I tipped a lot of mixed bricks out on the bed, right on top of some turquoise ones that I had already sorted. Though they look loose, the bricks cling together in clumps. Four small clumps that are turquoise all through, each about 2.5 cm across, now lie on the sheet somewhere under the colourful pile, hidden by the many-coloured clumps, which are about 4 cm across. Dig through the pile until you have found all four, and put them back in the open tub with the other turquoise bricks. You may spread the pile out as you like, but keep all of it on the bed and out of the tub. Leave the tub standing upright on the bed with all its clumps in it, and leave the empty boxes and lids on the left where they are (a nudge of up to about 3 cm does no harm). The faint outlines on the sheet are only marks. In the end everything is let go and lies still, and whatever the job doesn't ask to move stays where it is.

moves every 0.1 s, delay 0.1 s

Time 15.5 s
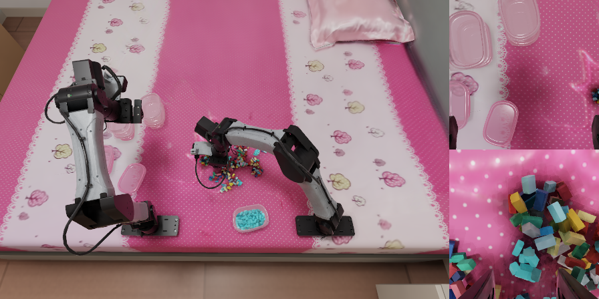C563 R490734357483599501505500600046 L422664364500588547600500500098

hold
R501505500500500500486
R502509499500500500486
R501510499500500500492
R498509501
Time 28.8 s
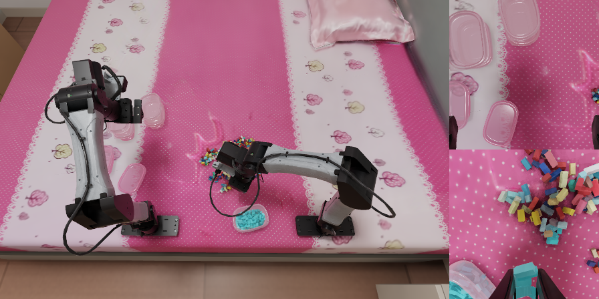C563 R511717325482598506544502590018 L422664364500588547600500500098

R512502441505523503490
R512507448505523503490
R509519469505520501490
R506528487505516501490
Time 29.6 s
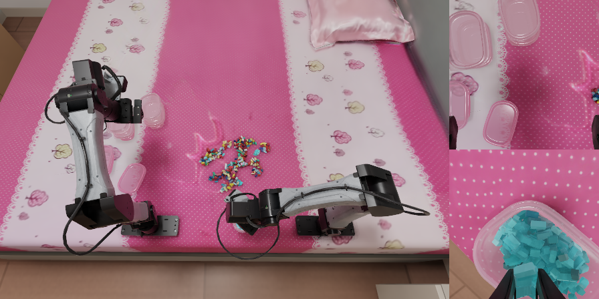C563 R518723298482598513563502577018 L422664364500588547600500500098

R495514506504502501490
R497511506504501500490
R497508506504501500490
R498507506505501499490
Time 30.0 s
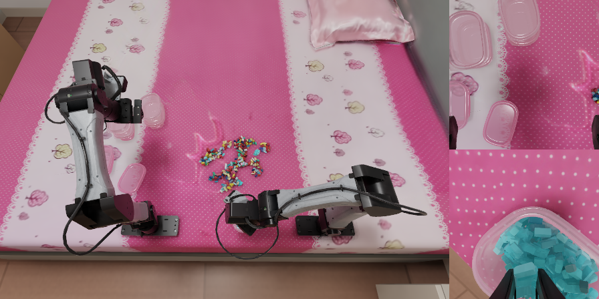C563 R516725298481597513564503577018 L422664364500588547600500500098

R500508506505501499490
R500508506505501498490
R501506505504501498490
R500503503
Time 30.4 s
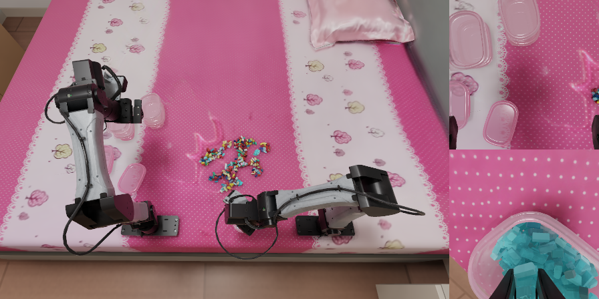C563 R516727299481597515565500576017 L422664364500588547600500500098

R499500502
hold
hold
hold
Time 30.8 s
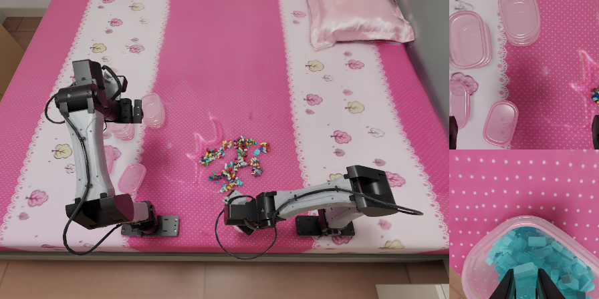C563 R516727300482597517565498576017 L422664364500588547600500500098

hold
R500500499499500500526
R500499499499500501526
R500499499499500501521
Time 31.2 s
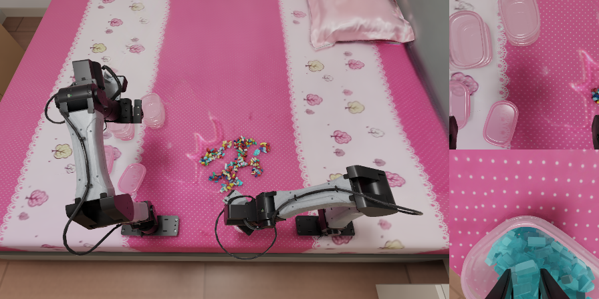C563 R516727300482597518565498576032 L422664364500588547600500500098

hold
hold
hold
R500486501499503500500
R501472503499506500500
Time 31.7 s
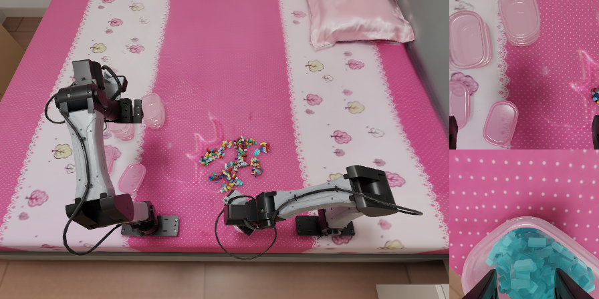C563 R516727300482597518565498576042 L422664364500588547600500500098

R499464522499516501500
R498462541500524502500
R501476565500535500500
R505488576500540498500
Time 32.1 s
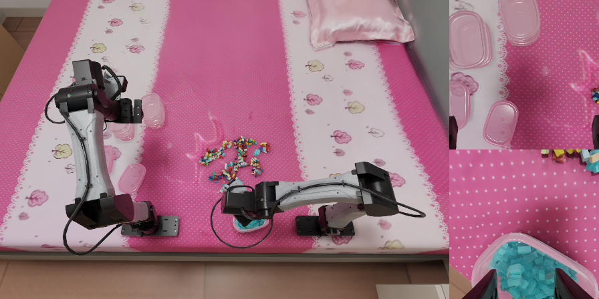C563 R514718307482596520577501564042 L422664364500588547600500500098

R505512566500534496500
R504530552500525496500
R502540528501513498500
R498542514501506500500
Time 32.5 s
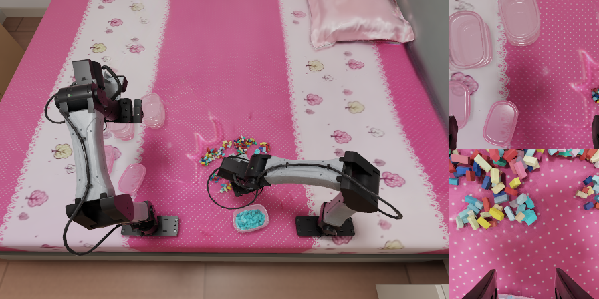C563 R516722327493597523595499533042 L422664364500588547600500500098

R498535507
R496527506
R494521506502501502500
R496520505
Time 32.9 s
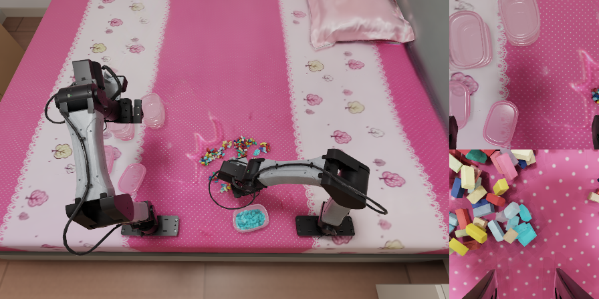C563 R516733328495597522595498530042 L422664364500588547600500500098

R496516509
R497511513
R496506517
R496503518
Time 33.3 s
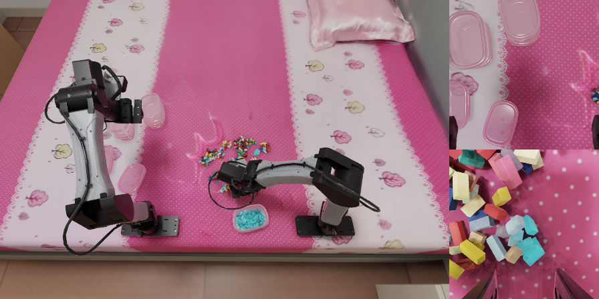C563 R516737330494597523596499529042 L422664364500588547600500500098

R493501517
R492500517
R493499512
R495500508
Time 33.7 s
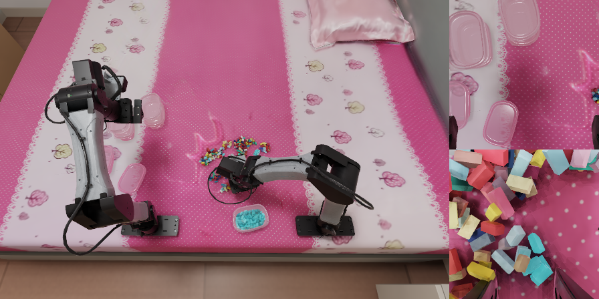C563 R515738334494597523596499528042 L422664364500588547600500500098

R496500505
R496500504
R496500504
R496500504
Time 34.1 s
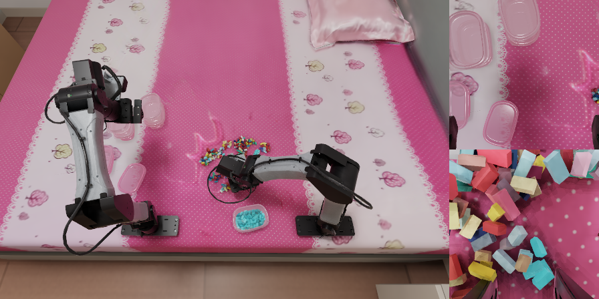C563 R515738335494597524596499528042 L422664364500588547600500500098

R497500504
R499500502
hold
hold
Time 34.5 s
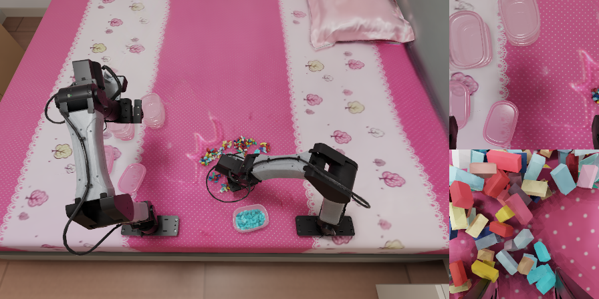C563 R514738336494597524596499529042 L422664364500588547600500500098

hold
R501500504500484500500
R502500507500468500500
R502501506500471500500
R502500500500479501500
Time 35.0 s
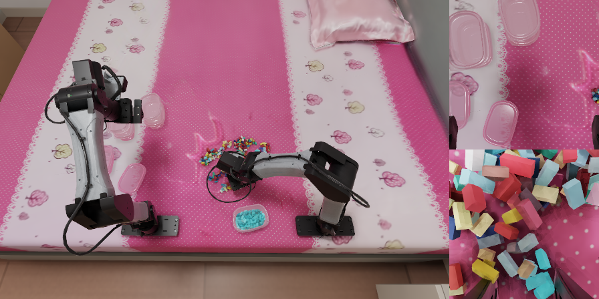C563 R514738339491597523591498542042 L422664364500588547600500500098

R500498496500488501500
R500498495500493502500
R501498494499496502500
R501498494
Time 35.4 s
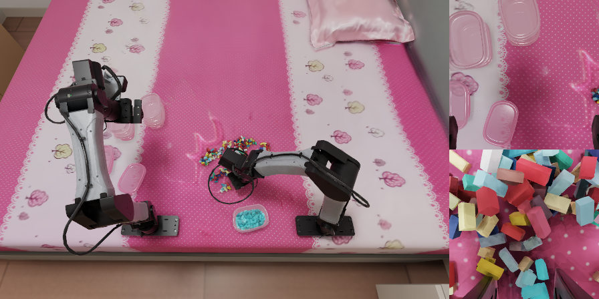C563 R514739340489597522585498553042 L422664364500588547600500500098

R501498495
R500498497
R500498499
hold
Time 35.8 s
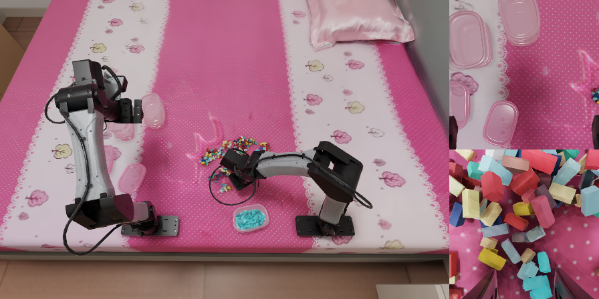C563 R515738339487597520584499555042 L422664364500588547600500500098

hold
hold
hold
R500500500501501500460
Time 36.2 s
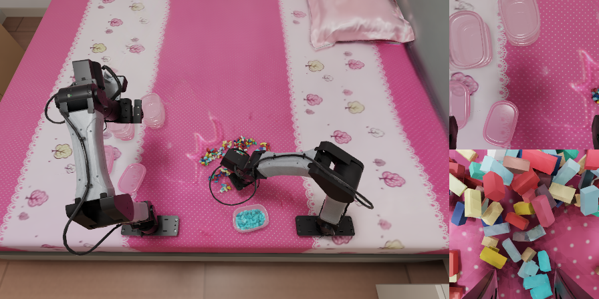C563 R514738338487597520584500555042 L422664364500588547600500500098

R500500500501501500460
R500500500500501500481
R500501500500501499483
R500501501500501499483
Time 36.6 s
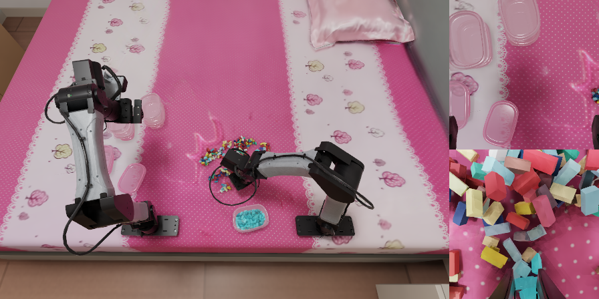C563 R514738338486597521584500555018 L422664364500588547600500500098

R500500500500500499483
R500487500
R500474500500498499490
R501453495501496500490
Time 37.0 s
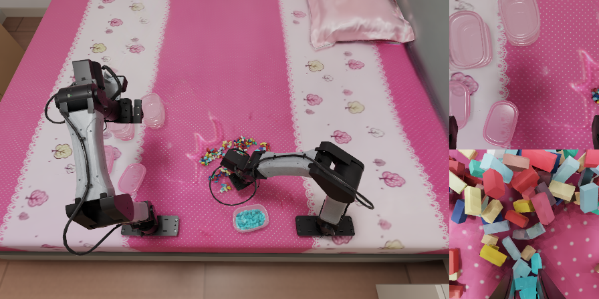C563 R515737338488597520584499555018 L422664364500588547600500500098

R500436491501494501490
R508444468501481500490
R516460447500470498490
R525482427499460494490
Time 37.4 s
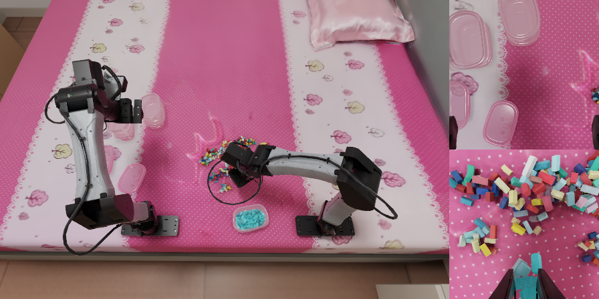C563 R513719334480595522578502562018 L422664364500588547600500500098

R529495419498456493490
R526504426498457494490
R522506434498461495490
R515517457498474497490
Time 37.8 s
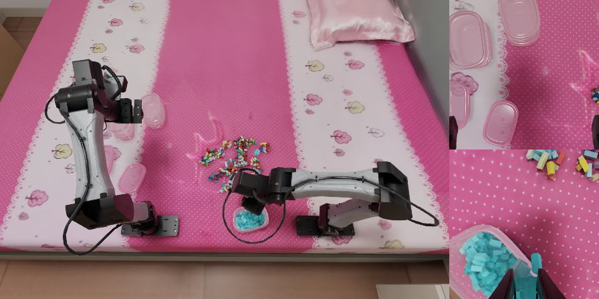C563 R521715307475596511540499592018 L422664364500588547600500500098

R509527473499485497490
R505528489499494498490
R498521496499497501490
R493516498
